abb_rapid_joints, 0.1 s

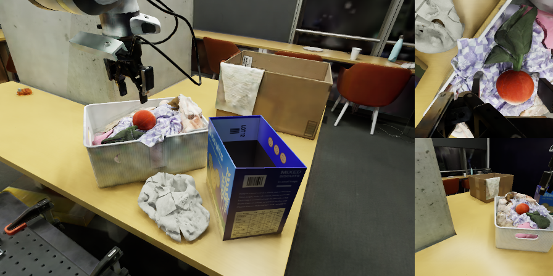R joints -1 10 7 -117 0 133 3, 609 64 277, 11 4 -99, -4 100 3, 71. Camera 174 -438 542, 74 43 -51, 54 -84 7
MoveAbsJ [-0.7,10.1,6.5,-116.5,0.1,133.5,3.4], vmax, fine, tool0;
g_MoveTo 71.0;

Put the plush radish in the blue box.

MoveAbsJ [0.5,10.0,7.3,-116.9,-2.0,136.1,2.1], vmax, fine, tool0;
